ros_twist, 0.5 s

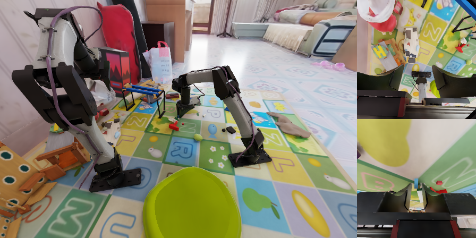R 377 -33 25, -1 -1 -100, -98 -22 1, 30. L 270 356 300, 45 2 -89, 3 -100 -1, 87. Camera -300 100 550, 76 -14 -63, -17 -98 0

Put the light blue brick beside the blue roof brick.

right_twist: {linear: {x: -0.002, y: 0.003, z: 0.000}, angular: {x: 0.00, y: 0.00, z: 0.00}}
right_gripper: {position: 0.029}
left_twist: {linear: {x: 0.000, y: 0.000, z: 0.000}, angular: {x: 0.00, y: 0.00, z: 0.00}}
left_gripper: {position: 0.087}
